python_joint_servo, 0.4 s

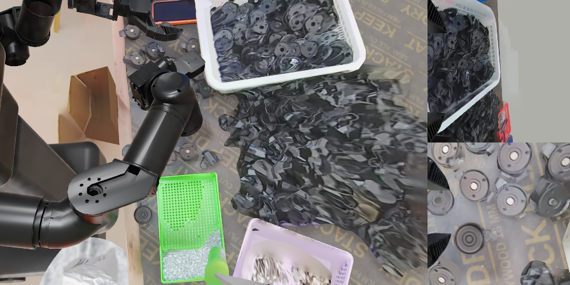R joints -85 -9 94 -73 -158 61 -72, 393 44 32, 0 0 -100, 59 -81 0, 56. L joints 1 8 9 -157 16 77 -3, 475 228 209, 95 -14 -26, -14 -99 0, 94. Camera 482 -417 1071, 3 35 -93, 100 -7 0
right.servo_j([-1.484, -0.161, 1.646, -1.283, -2.762, 1.060, -1.259])
right.gripper.move(0.056)
left.servo_j([0.023, 0.146, 0.166, -2.744, 0.281, 1.338, -0.046])
left.gripper.move(0.094)

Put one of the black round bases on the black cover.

right.servo_j([-1.498, -0.171, 1.693, -1.355, -2.752, 1.000, -1.225])
right.gripper.move(0.057)
